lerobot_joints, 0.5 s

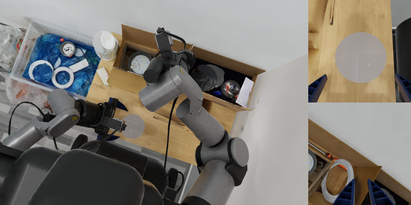R joints -49 -26 35 -114 -21 105 -74, 457 -86 239, 55 1 -84, 53 -78 34, 19. L joints 9 27 -28 -118 -136 -70 -28, 177 37 40, 2 -59 -81, -100 -4 0, 102. Camera 215 -76 1199, 7 1 -100, 33 -94 1
{"right_j1.pos": -48.9, "right_j2.pos": -26.3, "right_j3.pos": 35.2, "right_j4.pos": -113.5, "right_j5.pos": -21.2, "right_j6.pos": 104.8, "right_j7.pos": -74.3, "right_grip.pos": 19, "left_j1.pos": 9.0, "left_j2.pos": 27.0, "left_j3.pos": -27.9, "left_j4.pos": -118.4, "left_j5.pos": -135.9, "left_j6.pos": -70.2, "left_j7.pos": -28.4, "left_grip.pos": 100}

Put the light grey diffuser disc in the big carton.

{"right_j1.pos": -27.3, "right_j2.pos": -19.4, "right_j3.pos": 7.7, "right_j4.pos": -125.2, "right_j5.pos": -14.8, "right_j6.pos": 105.5, "right_j7.pos": -60.9, "right_grip.pos": 20, "left_j1.pos": 9.0, "left_j2.pos": 27.0, "left_j3.pos": -27.9, "left_j4.pos": -118.4, "left_j5.pos": -135.9, "left_j6.pos": -70.2, "left_j7.pos": -28.4, "left_grip.pos": 100}
